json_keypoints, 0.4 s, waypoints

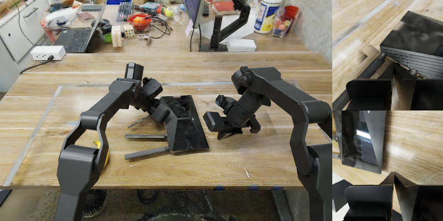R 436 -143 49, -5 37 -93, 24 -90 -37, 0. L 610 64 17, 46 -47 -75, -76 -65 -6, 0. Camera 9 29 622, 69 0 -72, -1 -100 -1
{"right": {"points": [441.5, -187.6, 160.3, 433.6, -133.8, 52.9, 438.3, -151.7, 45.5]}, "left": {"points": [555.0, 120.3, 107.5, 602.7, 57.2, 16.7, 617.9, 70.1, 17.9]}}

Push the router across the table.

{"right": {"points": [441.4, -187.0, 161.0, 433.8, -133.2, 53.6, 438.6, -151.2, 46.1]}, "left": {"points": [555.3, 118.5, 107.4, 602.8, 54.6, 17.1, 618.0, 67.6, 18.1]}}
